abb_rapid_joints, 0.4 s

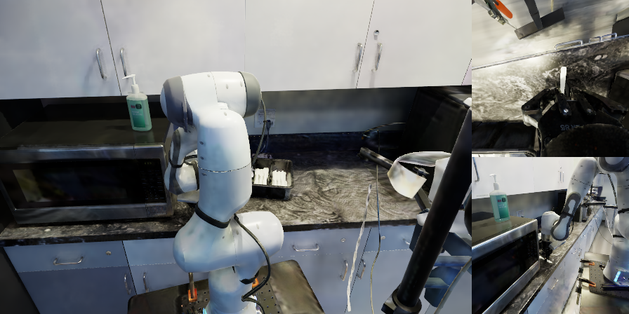R joints 0 11 0 -149 -5 164 27, 456 5 13, 7 -2 -100, 38 92 1, 21. Camera -465 112 818, 83 -23 -50, -26 -96 0
MoveAbsJ [0.2,11.1,0.3,-148.9,-4.7,164.2,26.7], vmax, fine, tool0;
g_MoveTo 20.6;

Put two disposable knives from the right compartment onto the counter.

MoveAbsJ [0.2,0.8,0.6,-149.4,-3.9,154.0,26.2], vmax, fine, tool0;
g_MoveTo 22.6;
